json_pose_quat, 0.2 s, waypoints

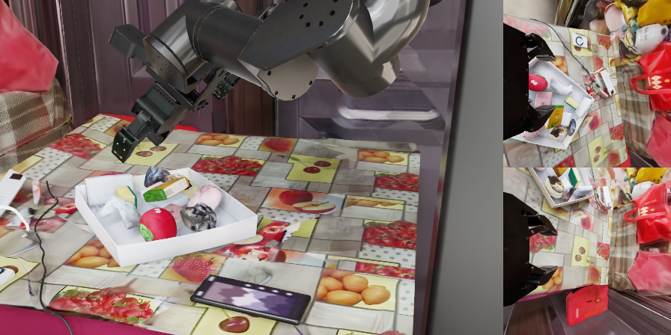R 416 -271 164, 67 9 -74, 14 -99 0, 66. L 417 192 168, 57 -11 -81, -19 -98 0, 90. Camera -21 1116 510, 23 -91 -35, -97 -25 1
{"right": {"position": [0.416, -0.271, 0.164], "rotation": [0.025, -0.931, -0.066, -0.359], "gripper": 0.066}, "left": {"position": [0.417, 0.192, 0.168], "rotation": [0.029, 0.948, -0.093, 0.303], "gripper": 0.090}}

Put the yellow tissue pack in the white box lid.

{"right": {"position": [0.416, -0.271, 0.163], "gripper": 0.067}, "left": {"position": [0.414, 0.250, 0.166], "rotation": [0.025, 0.937, -0.072, 0.342], "gripper": 0.091}}
